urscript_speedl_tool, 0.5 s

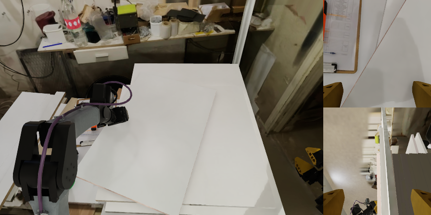R 520 686 356, -40 0 92, 0 100 0, 68. L -202 679 527, 5 83 55, 97 -17 17, 70. Camera 712, 0 76 65, 100 1 0

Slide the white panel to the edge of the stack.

speedl(in_tool([0.000, 0.000, 0.000, 0.00, 0.00, 0.00]), a=5) # right
rq_move(72) # right
speedl(in_tool([-0.037, 0.074, -0.003, -0.07, -0.04, 0.14]), a=5) # left
rq_move(63) # left
